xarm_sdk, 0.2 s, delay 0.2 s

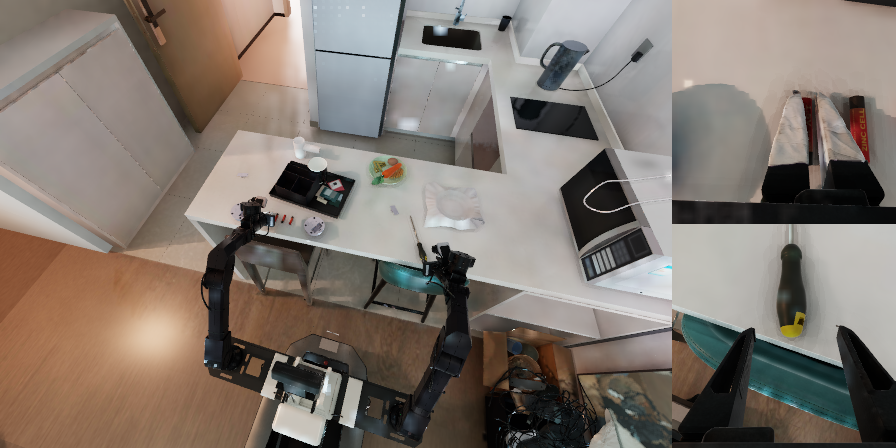R 537 -317 74, 70 30 -65, 39 -92 -1, 55. L 590 399 18, 81 5 -59, 6 -100 0, 9. Camera 26 -81 1023, 51 14 -85, 28 -96 0
right.set_servo_cartesian([537.2, -317.4, 73.7, -179.3, -49.8, 22.5])
right.set_gripper_position(463)
left.set_servo_cartesian([589.6, 398.6, 17.6, 179.8, -53.8, 3.5])
left.set_gripper_position(73)

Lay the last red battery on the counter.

right.set_servo_cartesian([536.7, -317.0, 72.7, -179.2, -49.7, 22.6])
left.set_servo_cartesian([589.9, 396.8, 28.3, 179.8, -53.7, 3.2])
left.set_gripper_position(415)
